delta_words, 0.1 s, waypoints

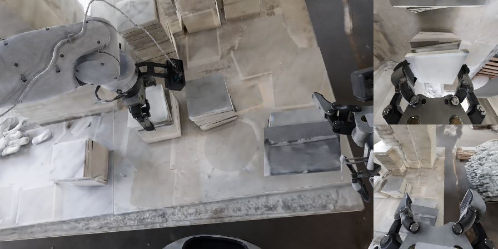R 155 490 245, -17 27 95, 99 1 17, 120. L -268 623 310, 1 100 0, 14 0 -99, 107. Camera 732, -24 90 37, 97 26 0

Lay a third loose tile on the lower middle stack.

L right 3 down 5 away 3 cw 1 close 27
